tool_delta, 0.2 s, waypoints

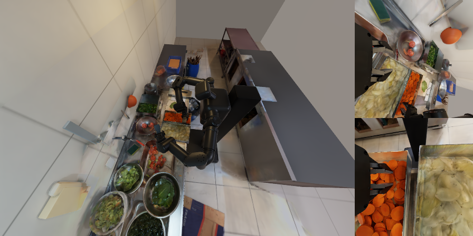R 121 1155 707, 12 99 4, -99 11 10, 30. L -165 954 428, -23 71 67, 94 0 33, 49. Camera 1185, 1 85 53, 100 -1 0

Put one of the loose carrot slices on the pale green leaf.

R500501499500500500492 L500500500500500500501
